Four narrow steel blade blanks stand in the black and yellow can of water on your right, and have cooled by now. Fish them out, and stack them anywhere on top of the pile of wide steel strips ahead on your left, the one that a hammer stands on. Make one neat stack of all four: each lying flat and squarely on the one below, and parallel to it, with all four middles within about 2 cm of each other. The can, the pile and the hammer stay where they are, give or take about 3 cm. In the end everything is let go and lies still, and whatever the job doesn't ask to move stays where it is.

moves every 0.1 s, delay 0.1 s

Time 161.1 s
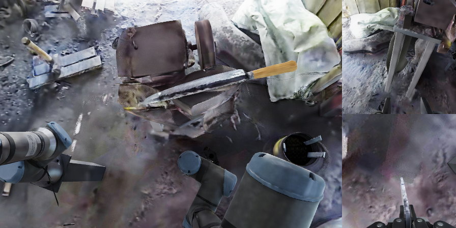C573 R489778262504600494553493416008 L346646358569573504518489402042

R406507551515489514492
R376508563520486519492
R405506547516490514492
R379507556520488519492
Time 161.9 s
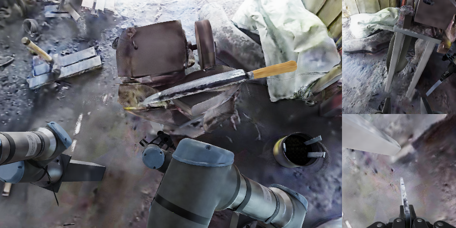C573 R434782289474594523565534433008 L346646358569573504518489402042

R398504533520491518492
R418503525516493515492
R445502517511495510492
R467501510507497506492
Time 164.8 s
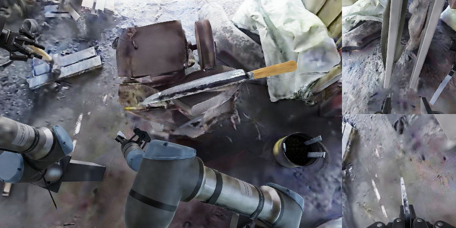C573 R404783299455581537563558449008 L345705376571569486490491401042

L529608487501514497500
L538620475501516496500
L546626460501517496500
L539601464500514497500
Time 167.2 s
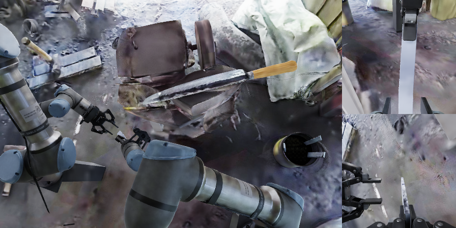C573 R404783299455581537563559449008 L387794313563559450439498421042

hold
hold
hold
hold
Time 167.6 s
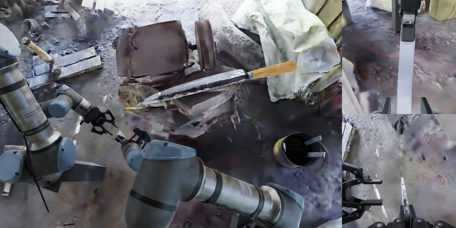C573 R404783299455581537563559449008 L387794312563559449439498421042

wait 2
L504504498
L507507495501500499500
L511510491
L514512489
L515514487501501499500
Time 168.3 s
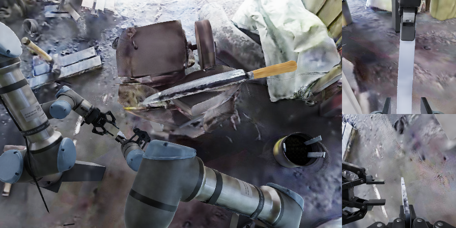C573 R404783299455581537563559449008 L389796311563559450439499421042

L515514487
L515515486501501498500
L514513488
L512510490
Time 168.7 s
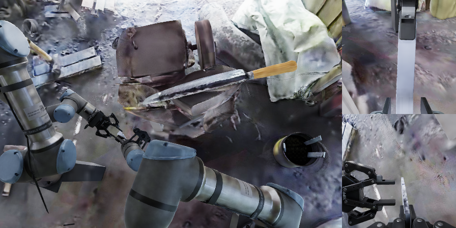C573 R404783299455581537563559449008 L392799307563559450438500422042

L510508492
L507506494
L505504496
L503502497500500500460
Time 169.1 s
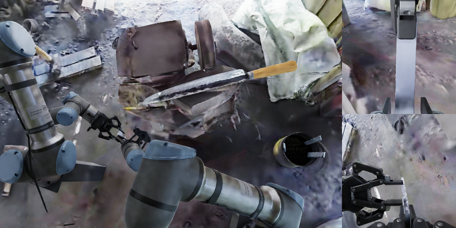C573 R404783299455581537563559449008 L394801306564558450438501422042

L502501498500500500460
L502501498500500500460
hold
L501500499500500500472
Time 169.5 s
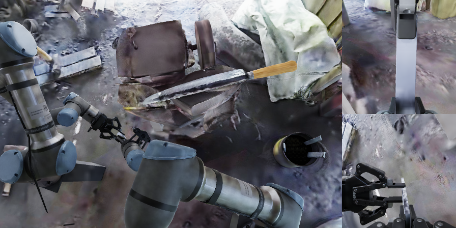C573 R404783299455581537563559449008 L395801305564558450438501422028

L501500499500500500472
R500499500500500500534 L500500500500500500472
R500499499500500500534 L500500500
R501497499500500500534
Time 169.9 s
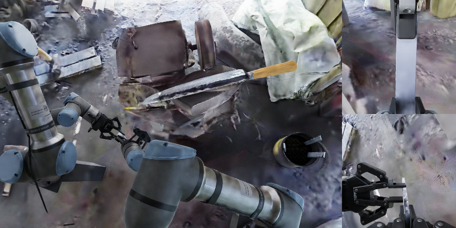C573 R404783299455581537563559449008 L395802305564559450438501422028

R502496498500500500534
R505493496500500500522
R507491495500500500505
R507490494
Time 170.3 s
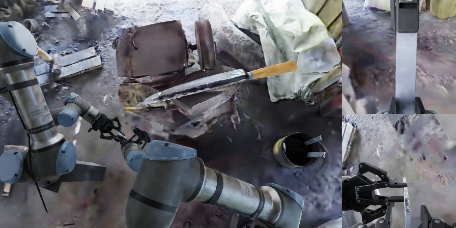C573 R404782298455581538563559449042 L395801305564558450438501422028

R507489494
R507489494
R507490495
R506491495
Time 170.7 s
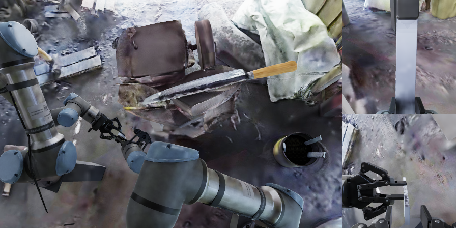C573 R406779297455581538563559449042 L395801305564558450438501422028

R506492496
R505493496
R505494496
R505495497
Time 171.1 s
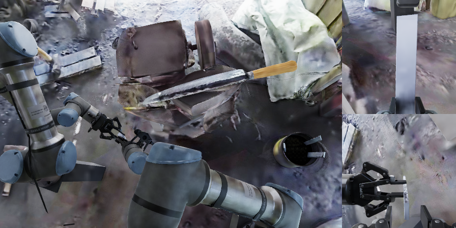C573 R407777296455581538563559449042 L395802305564558450438501422028

R504495497
R504496497
R503497498
R504493497 L500496500
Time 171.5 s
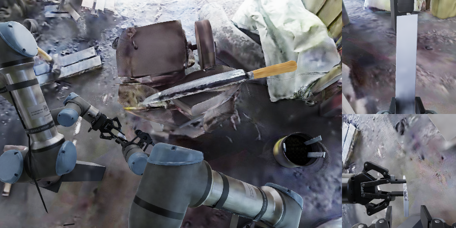C573 R408775295455581538563559449042 L395802305564558450438501422028

R504488497 L500493500
R503490498 L500494499
R502492498 L501494498
R502496499 L501497498
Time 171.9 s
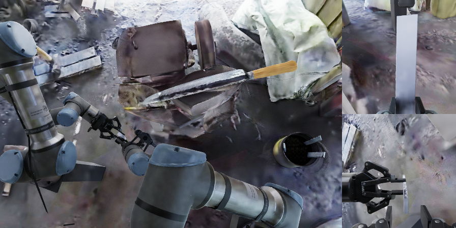C573 R408773295454581538563559449042 L395800306564559450438501422028

R501499499 L501498499
R501500499 L501499499
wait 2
L498502503500500501490
L492512516500499504490
L482526536500498508490
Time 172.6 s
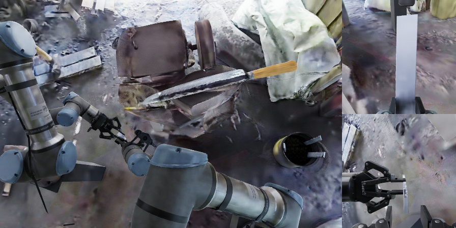C573 R409773295455581538563559449042 L395800306564559450438501422028

L470543562501495514490
L456558588501493519490
L442570613502489525490
L451557595502491520490
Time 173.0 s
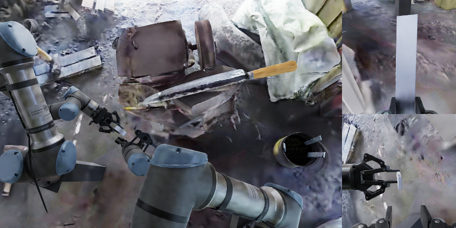C573 R409773295455581538563559449042 L387811321558567453441494419028

L441562611503488524490
L455545582502491518490
L442552604503487522490
L427556625505483526490
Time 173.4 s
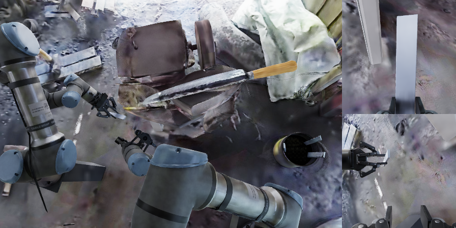C573 R409773295455581538563559449042 L375824345549577459450486414028

L438545606504485522490
L423547625506481526490
L442533593504485519490
L427534611506481523490
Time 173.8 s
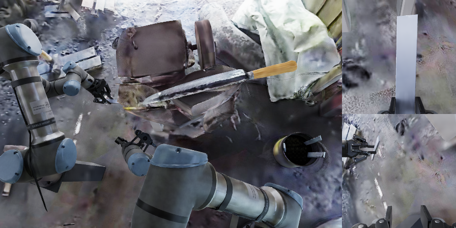C573 R409773295455581538563559449042 L361835370539586467464481409028

L444524584505485517490
L428524604507480521490
L415521618509476524490
L429516598508480520490
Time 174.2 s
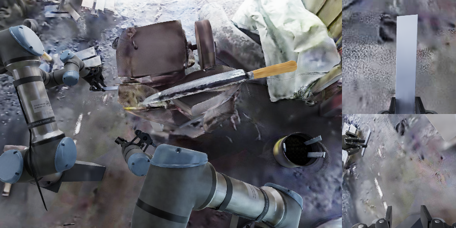C573 R409773295455581538563559449042 L344842397526594477483481403028

L420512606509477521490
L417507605510476521490
L434504582508481517490
L431500582509480517490
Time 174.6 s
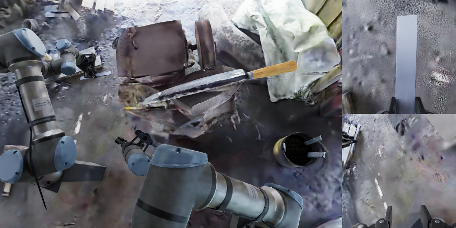C573 R409773295455581538563559449042 L325845423512599489505488401028

L435496574509481515490
L440495567508482514490
L451495553507485511490
L466496535505490507490
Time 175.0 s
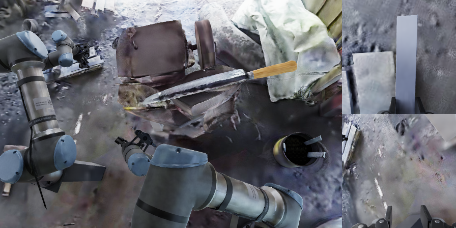C573 R409773295455581538563559449042 L313844438503600496519495402028

L479498520503494504490
L488500510502497502490
L493501505
L496501502
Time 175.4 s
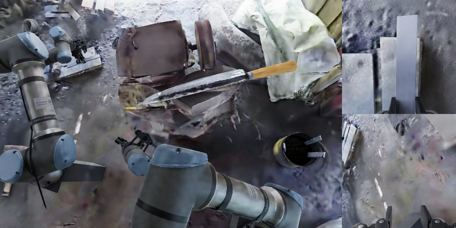C573 R409773295455581538563559449042 L307843444498600499525499403028

L497501501
L497501501
L498501500
hold
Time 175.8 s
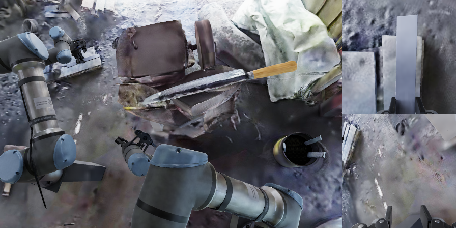C573 R409773295455581538563559449042 L306843445498600500526500403028

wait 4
R505501500499502500500
R517506499496505500500
R536512498492511499500
R559518495487518499500
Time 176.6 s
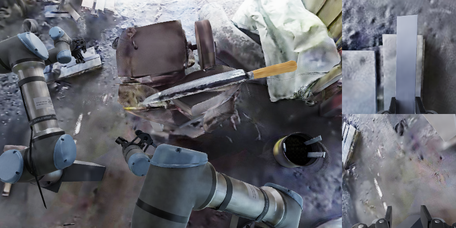C573 R410773294455581537562558447042 L306843445498600500526500403028

R581523491483526499500
R603527486479533498500
R620529479477539497500
R634528472475544497500
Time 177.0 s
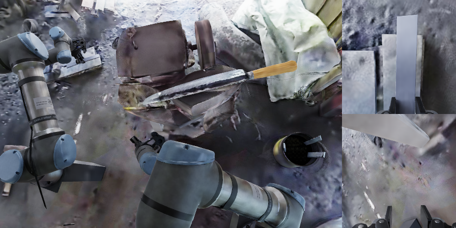C573 R428779293463587534551549430042 L306843445498600500526500403028

R606520476481535497500
R611517471481538496500
R615514466481540496500
R624512459481544495500
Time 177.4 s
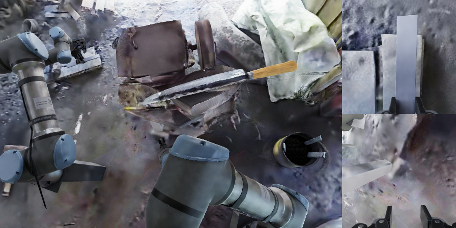C573 R456785286476593528526534409042 L306843445498600499526500403028

R599508465485535496500
R598505462486535495500
R592501461487534495500
R589499460488534495500
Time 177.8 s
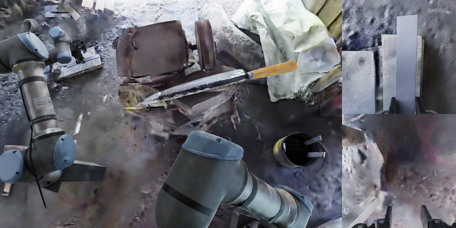C573 R482787278488597520496520402042 L306843445498600499526500403028

R580498462489531495500
R562498469492524496500
R541498479495516497500
R524498488497509498500
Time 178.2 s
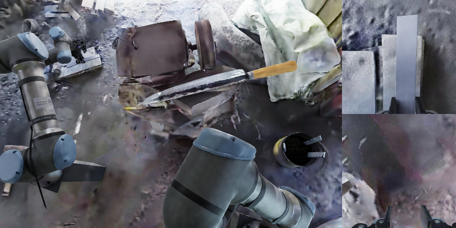C573 R503787268496599513470511405042 L306843445498600499526500403028

R512498494498505499500
R506499497
R503499498
hold
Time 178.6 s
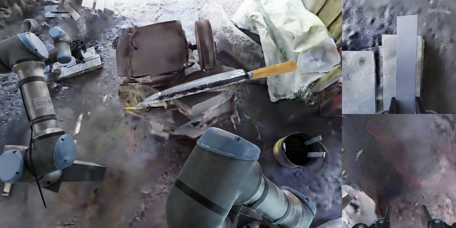C573 R505787267498599511467510406042 L306843445498600499526500403028

hold
hold
R504501504501502500500
R515502515502509499500
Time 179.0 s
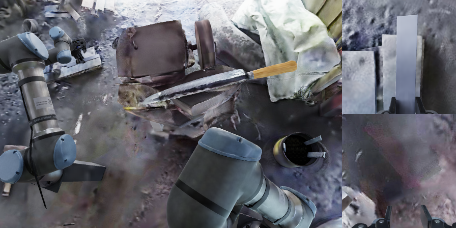C573 R506787266498599511466510406042 L306843445498600499526500403028

R533504530503519497500
R556505546504531495500
R582506559505543493500
R607506564506553492500
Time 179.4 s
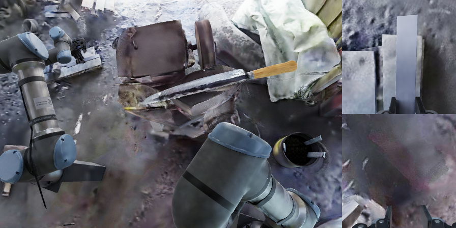C573 R513787272502599513454512412042 L306843445498600499526500403028

R590504551505544493500
R607503546505548492500
R621502538505551491500
R598501528504541493500
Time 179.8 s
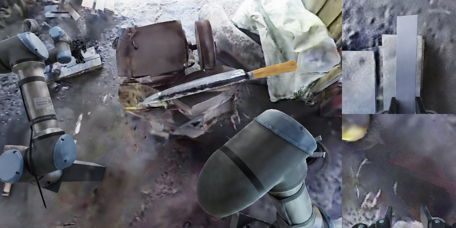C573 R540789287515598514421520442042 L306843445498600500526500403028

R612499521504544492500
R617498512504545492500
R622497504503545491500
R614496497503542492500
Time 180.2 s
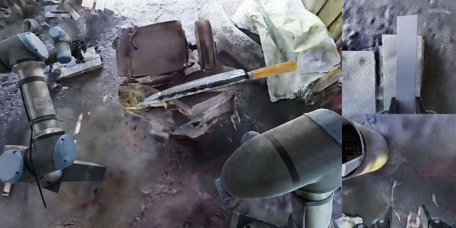C573 R567788292526596509407527476042 L306843445498600500526500403028

R590496494502533493500
R561497494501522495500
R536498496501513497500
R519499498501507499500
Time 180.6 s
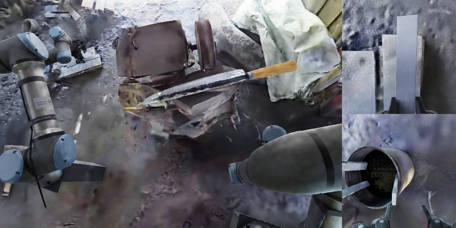C573 R587788290533595502405533501042 L306843445498600500526500403028

R509499500501503499500
R504500501
R501500502
hold
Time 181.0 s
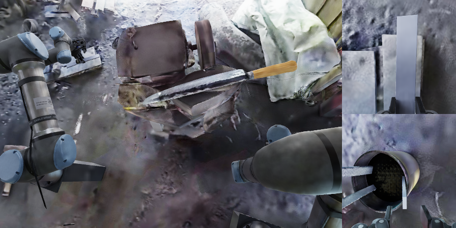C573 R590787290533594502406533504042 L306843445498600500526500403028

hold
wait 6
R502504499498500501500 L497505500
R504507499497500502500 L493510499
R505511499496500502500 L489514499
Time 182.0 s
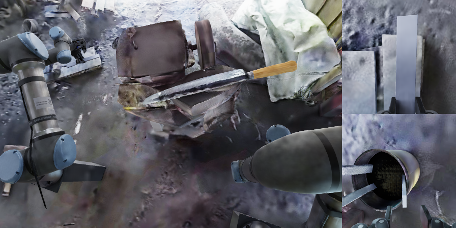C573 R589788290533594502406533503042 L306843445498600500526500403028

R506514499495500502500 L487519497
R507515499495500502500 L486520497
R507516499495501502500 L485521497
R506513499496501502500 L488518497
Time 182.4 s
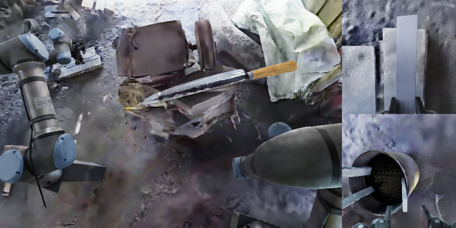C573 R591791290532595499405532502042 L303847445498600500526500403028

R506515499497501501500 L490518497
R506517499 L493517497
R507520499 L495517498
R507521499 L496517498
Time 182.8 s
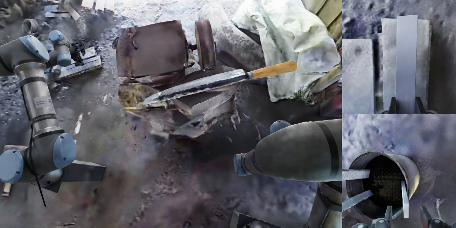C573 R592794290531595496405531502042 L300850444498600500526500403028

R506517499 L497514498
R505515499 L498512498
R505512499 L499511498
R504509500500500500460 L499509499
